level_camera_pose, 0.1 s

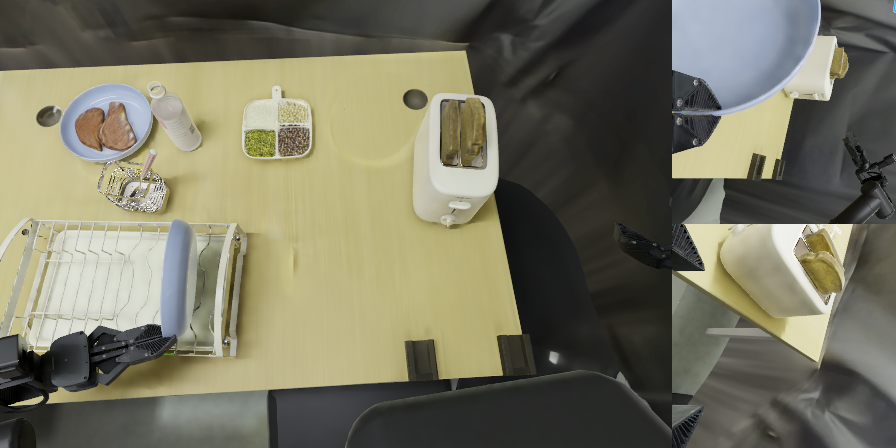R 499 624 251, -35 58 73, 90 -3 44, 108. L -272 681 47, 92 27 30, 34 -11 -93, 4. Camera 844, 0 94 33, 100 0 0
R625656313465558573590497544108 L432670262592527530534489407004

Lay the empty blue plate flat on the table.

L432669262593522530534488407000
